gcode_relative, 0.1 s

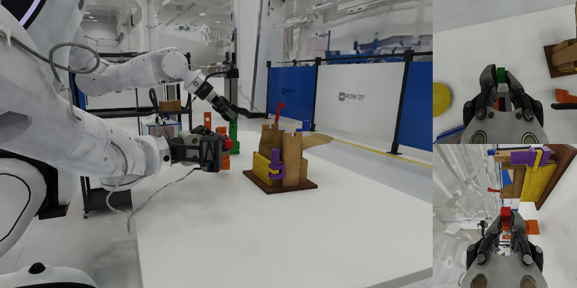R 400 -141 110, 98 21 2, 1 4 -100, 18. L 534 110 133, 73 -21 -65, -24 -97 3, 15. Camera 161 -746 267, 33 91 -24, 94 -34 0

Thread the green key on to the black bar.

T1 G91 G1 X0.0 Y0.0 Z0.0 A0.0 B0.0 C0.0 S0.0
T2 G91 G1 X-2.7 Y-10.4 Z3.3 A0.1 B-0.3 C0.2 S0.0
